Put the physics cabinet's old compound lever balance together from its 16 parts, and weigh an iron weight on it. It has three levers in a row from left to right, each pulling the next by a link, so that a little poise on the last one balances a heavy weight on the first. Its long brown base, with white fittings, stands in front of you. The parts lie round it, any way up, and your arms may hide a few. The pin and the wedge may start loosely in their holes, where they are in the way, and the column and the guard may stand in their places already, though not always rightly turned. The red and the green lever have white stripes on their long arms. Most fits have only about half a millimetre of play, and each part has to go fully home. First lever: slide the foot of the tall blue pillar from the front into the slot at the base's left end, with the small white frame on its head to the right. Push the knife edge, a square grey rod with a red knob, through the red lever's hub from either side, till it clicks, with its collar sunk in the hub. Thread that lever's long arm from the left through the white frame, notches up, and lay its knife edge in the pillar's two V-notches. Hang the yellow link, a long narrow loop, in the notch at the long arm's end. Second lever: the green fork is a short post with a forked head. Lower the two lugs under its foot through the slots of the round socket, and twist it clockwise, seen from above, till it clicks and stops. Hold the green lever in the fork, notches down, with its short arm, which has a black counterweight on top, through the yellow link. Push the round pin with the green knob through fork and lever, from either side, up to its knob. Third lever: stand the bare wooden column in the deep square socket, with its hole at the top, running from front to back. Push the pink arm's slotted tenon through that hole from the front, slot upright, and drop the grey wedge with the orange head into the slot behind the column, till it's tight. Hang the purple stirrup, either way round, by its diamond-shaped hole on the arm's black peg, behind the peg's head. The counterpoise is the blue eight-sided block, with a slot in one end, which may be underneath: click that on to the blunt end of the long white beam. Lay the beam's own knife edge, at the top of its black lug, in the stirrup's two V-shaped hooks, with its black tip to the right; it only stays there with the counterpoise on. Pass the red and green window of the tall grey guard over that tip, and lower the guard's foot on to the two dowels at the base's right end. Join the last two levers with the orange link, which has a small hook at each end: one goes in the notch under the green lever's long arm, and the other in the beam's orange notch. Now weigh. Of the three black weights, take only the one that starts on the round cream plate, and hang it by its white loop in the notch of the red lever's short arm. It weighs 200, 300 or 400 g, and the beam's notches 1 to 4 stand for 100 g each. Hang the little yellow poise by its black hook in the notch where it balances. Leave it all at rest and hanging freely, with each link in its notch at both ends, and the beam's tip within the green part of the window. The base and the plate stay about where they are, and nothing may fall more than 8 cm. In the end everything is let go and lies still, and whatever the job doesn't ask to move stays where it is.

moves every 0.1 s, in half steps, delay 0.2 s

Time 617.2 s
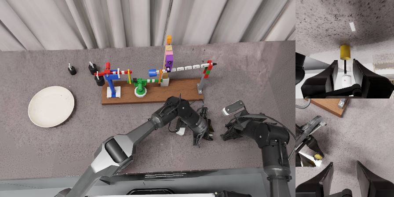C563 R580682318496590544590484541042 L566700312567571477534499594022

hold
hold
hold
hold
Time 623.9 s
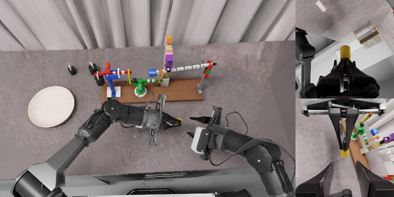C563 R534658308443564551523453585042 L528656310592540501521450584004

hold
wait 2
R489512509
R482520516
R479524522
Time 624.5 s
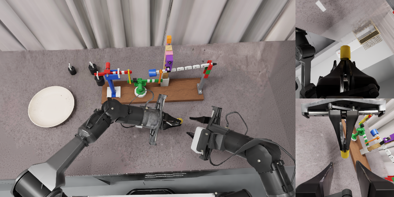C563 R534658308442564551524453585042 L528656310592540501521450584004

R489524519498504497500
R494522515499504496500
R496520514499504496500
R496518514
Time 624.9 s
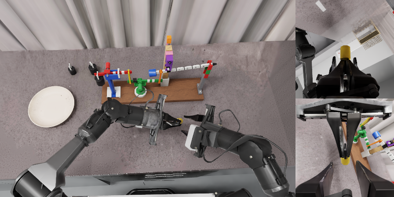C563 R530660311441564550523454586042 L528656310592540501521450584004

R496518514
R497518512
R497518512502504496500
R499516511502504496500
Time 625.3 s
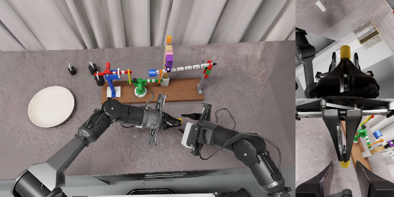C563 R528662312442564550524455586042 L528656310592540501521450584004

R503512508502504496500
R507508505
R507504502
R507504502
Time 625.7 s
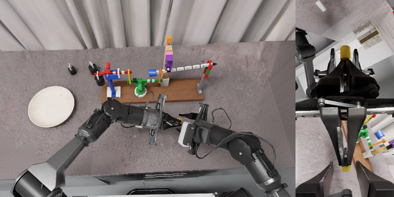C563 R526664313443565550524455586042 L528656310592540501521450584004

R508504504
R507504502
R506502501
hold
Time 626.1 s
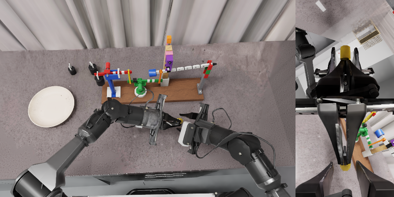C563 R527665314444565551524454586042 L528656310592540501521450584004

hold
hold
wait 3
R499498498500500500460
R500498500500500500460
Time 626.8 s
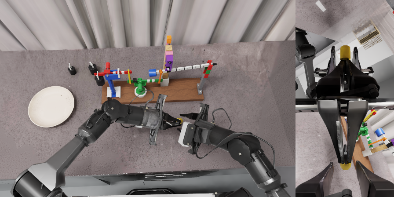C563 R527665314444565551524454585042 L528656310592540501521450584004

R500498500500500500472
R500500500500500500482
R499500498500498500482
R499500498500498500482
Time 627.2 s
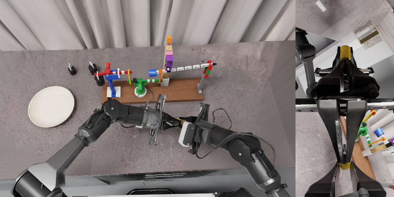C563 R528665314444565551524454585019 L528656310592540501521450584004

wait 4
L500500500500500500514
L500502500500500500514
L500502500500500500510
hold
hold
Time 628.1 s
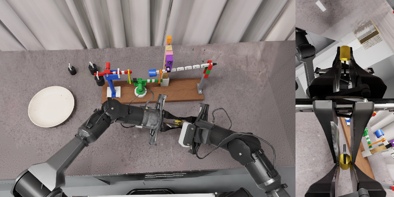C563 R527665314444565551523453585019 L528656310592540501521450584016

hold
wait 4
L484494500
L472490500
L465488497
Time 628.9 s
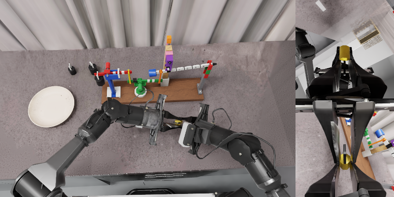C563 R527665314444565551523453585019 L528656310592540501521450584016

L472494494
L477498493
L479500493
L479500493
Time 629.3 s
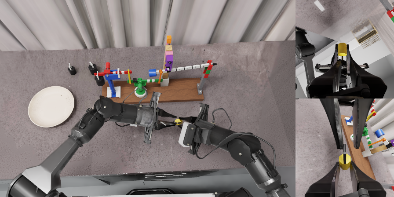C563 R527665314444565551523454585019 L523653311592539502519449584016

L481500495
L481502495
L481504495
L483506495
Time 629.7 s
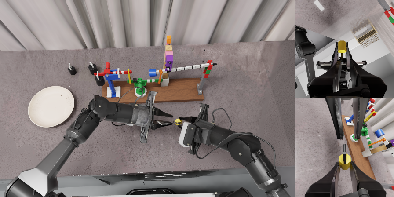C563 R527665314444565551523454585019 L520651311592538502519449584016

L488508494
L493510495
L496512495
L498512497
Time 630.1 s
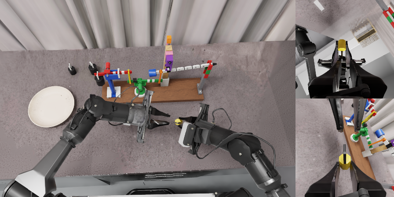C563 R527665314444565551523454585019 L518650311592538502519448583016

L498512497
L498512497
L499510498
L499508498
L500506500
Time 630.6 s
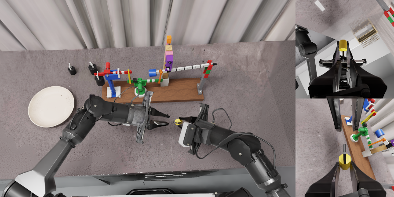C563 R527665314444565551523454585019 L517651310592539502520449583016

hold
hold
hold
R502498503497508502490 L499488496502500496540
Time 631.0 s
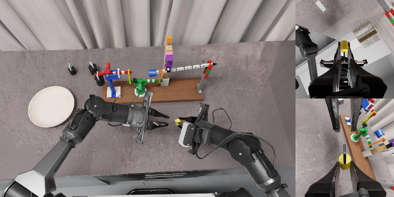C563 R527665314444565551523454585019 L517651310592539501521449584016

R506498508494514505490 L498476491503502495540
R510494513489524512490 L499478493503502495540
R512490518487530516490 L501480494503502495540
R514484524488536520490 L500482497503502495527
